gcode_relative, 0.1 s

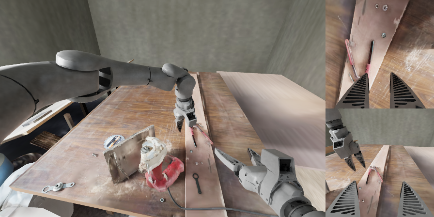R 220 -247 190, 93 3 -36, 2 -100 -3, 119. L 455 -105 104, 27 -14 -95, -22 95 -21, 59. Base. Camera -116 26 604, 84 0 -54, -1 -100 0

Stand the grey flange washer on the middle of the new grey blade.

T2 G91 G1 X0.0 Y0.0 Z0.0 A0.0 B0.0 C0.0 S59.6
M100 (base) -3.6 -2.2 0.6
